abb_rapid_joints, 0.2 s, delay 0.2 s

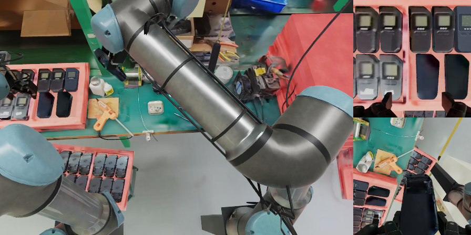R joints -48 -112 -58 -97 120 -66, 490 131 458, -30 40 -86, -92 -35 16, 57. L joints -56 -103 -104 -63 90 -146, 526 502 190, 0 0 -100, 0 -100 0, 80. Camera 69 -2 1035, 37 -8 -92, -8 -100 5
T_ROB_R: MoveAbsJ [-48.0,-112.3,-57.6,-97.1,120.1,-65.6], vmax, fine, tool0;
T_ROB_R: g_MoveTo 57.4;
T_ROB_L: MoveAbsJ [-56.2,-102.9,-104.4,-62.5,90.0,-146.0], vmax, fine, tool0;
T_ROB_L: g_MoveTo 79.7;

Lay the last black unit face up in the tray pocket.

T_ROB_R: MoveAbsJ [-48.0,-112.1,-57.4,-97.2,120.2,-65.5], vmax, fine, tool0;
T_ROB_R: g_MoveTo 17.9;
T_ROB_L: g_MoveTo 80.2;
